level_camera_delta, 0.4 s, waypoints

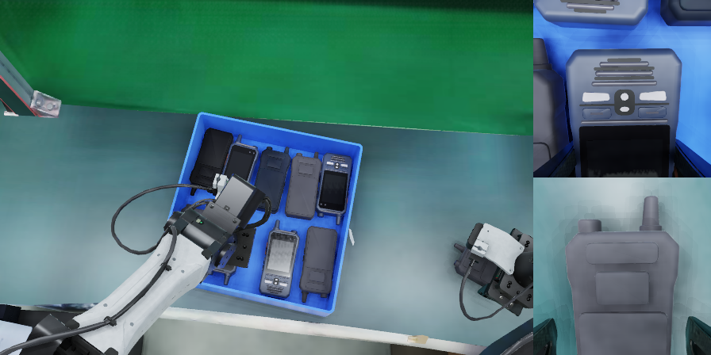R 394 922 133, -20 98 9, 52 2 86, 79. L -70 911 188, 4 98 21, 98 0 -22, 54. Camera 949, 0 95 32, 100 0 0

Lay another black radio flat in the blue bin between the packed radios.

R500500500500500500501 L500503499500500501484
